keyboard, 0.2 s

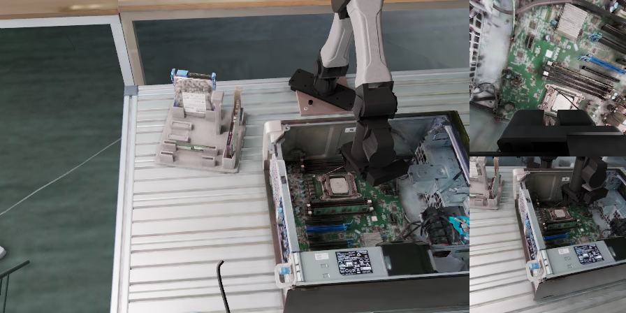R 279 1057 749, 2 99 -13, -91 -4 -42, 0. Camera 1119, 0 80 59, 100 0 0

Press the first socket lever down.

> f5 w1
